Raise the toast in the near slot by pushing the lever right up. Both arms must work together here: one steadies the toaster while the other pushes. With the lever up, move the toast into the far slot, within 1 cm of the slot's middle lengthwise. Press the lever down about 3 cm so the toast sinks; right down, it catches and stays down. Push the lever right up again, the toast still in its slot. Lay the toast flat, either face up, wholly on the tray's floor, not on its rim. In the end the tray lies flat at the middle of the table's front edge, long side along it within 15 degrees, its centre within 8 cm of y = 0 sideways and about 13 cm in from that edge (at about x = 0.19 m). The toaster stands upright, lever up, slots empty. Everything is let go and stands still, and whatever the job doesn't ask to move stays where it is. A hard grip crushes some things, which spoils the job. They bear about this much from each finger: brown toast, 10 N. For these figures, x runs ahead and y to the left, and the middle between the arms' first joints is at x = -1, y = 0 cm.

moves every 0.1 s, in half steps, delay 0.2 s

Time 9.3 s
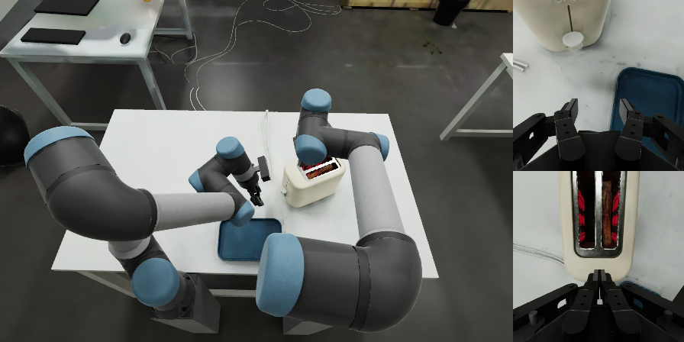C557 R540707386500600500540500408001 L504737369536593495516489402053

R498506499 L547450530532462445500
R498504499 L534464519521474461500
L523474514515482473500
L515484507509488484500
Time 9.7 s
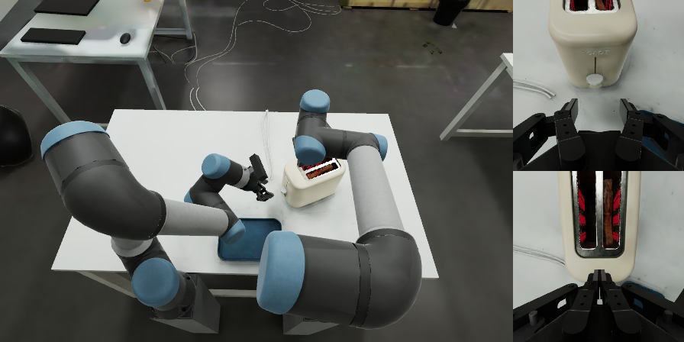C557 R539708386500600500539500408001 L512730374559578520533499406053

L509490505505494491500
L506494502502496494500
L502498501
hold
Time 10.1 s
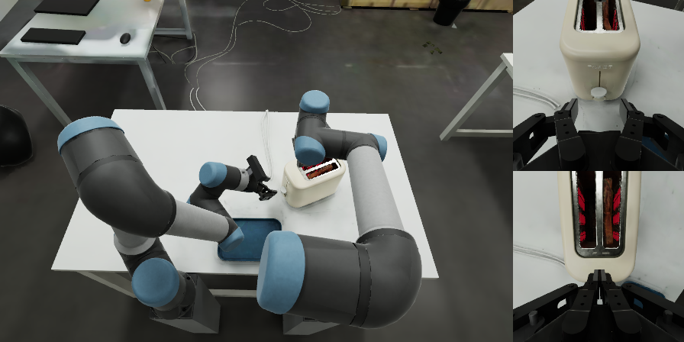C557 R539708386500600500539500408001 L514728375564572527539500408053

hold
R498512499 L510512503
R494526498 L517524505
R491552495 L534552513
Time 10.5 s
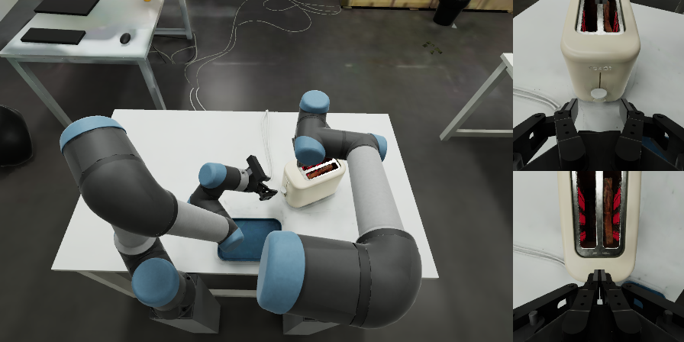C557 R539708386500600500539500408001 L514728375565571528540500408053

R487574494 L550576520
R487574494 L557588525
R487566494 L559594525
R491550495 L552582521
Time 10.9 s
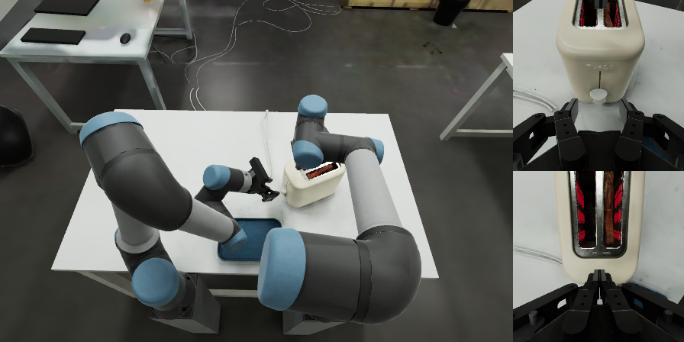C557 R538713386500600500539500408001 L517733377565571528540500408053

R493536496 L543570518
R496526499 L534552513
R496520499 L526538510
R498514499 L517524507
